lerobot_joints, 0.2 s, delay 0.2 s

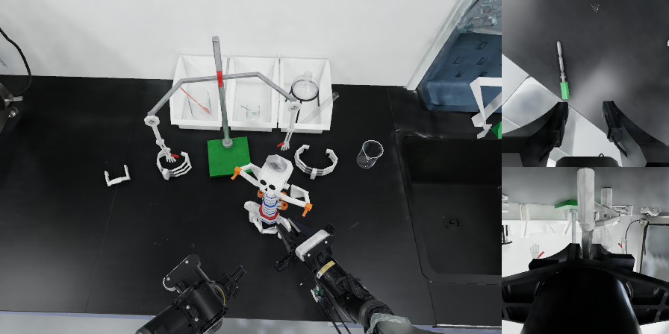R joints 17 113 -40 -24 -57 11, 412 -88 91, 77 60 -20, -62 79 0, 8. L joints -47 99 -68 8 57 -96, 254 63 87, 20 0 -98, 69 -71 14, 38. Camera 170 -13 839, 47 2 -88, 4 -100 0
{"right_j1.pos": 16.9, "right_j2.pos": 113.4, "right_j3.pos": -39.8, "right_j4.pos": -23.8, "right_j5.pos": -57.4, "right_j6.pos": 10.9, "right_grip.pos": 8, "left_j1.pos": -46.8, "left_j2.pos": 98.9, "left_j3.pos": -68.3, "left_j4.pos": 7.8, "left_j5.pos": 57.4, "left_j6.pos": -95.7, "left_grip.pos": 39}

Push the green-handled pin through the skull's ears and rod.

{"right_j1.pos": 16.9, "right_j2.pos": 113.4, "right_j3.pos": -39.8, "right_j4.pos": -23.8, "right_j5.pos": -57.4, "right_j6.pos": 10.9, "right_grip.pos": 0, "left_j1.pos": -46.3, "left_j2.pos": 101.1, "left_j3.pos": -66.3, "left_j4.pos": 6.3, "left_j5.pos": 60.7, "left_j6.pos": -98.0, "left_grip.pos": 38}
